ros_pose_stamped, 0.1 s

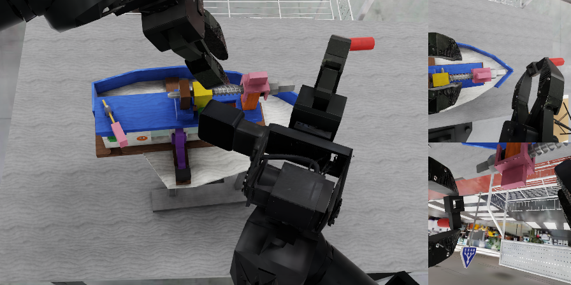R 505 -232 353, 87 -43 -25, 29 2 96, 55. L 498 -75 335, 0 -49 -87, -100 2 -1, 36. Camera 153 3 867, 40 -10 -91, -6 -99 8
right_pose: {position: {x: 0.5047, y: -0.2323, z: 0.3530}, orientation: {x: 0.640, y: 0.463, z: 0.283, w: 0.543}}
right_gripper: {position: 0.0545}
left_pose: {position: {x: 0.4985, y: -0.0752, z: 0.3347}, orientation: {x: 0.678, y: -0.690, z: 0.179, w: 0.176}}
left_gripper: {position: 0.0360}

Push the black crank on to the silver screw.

right_pose: {position: {x: 0.5005, y: -0.2153, z: 0.3146}, orientation: {x: 0.642, y: 0.468, z: 0.278, w: 0.540}}
right_gripper: {position: 0.0137}
left_pose: {position: {x: 0.4984, y: -0.0752, z: 0.3347}, orientation: {x: 0.679, y: -0.690, z: 0.179, w: 0.177}}
left_gripper: {position: 0.0362}
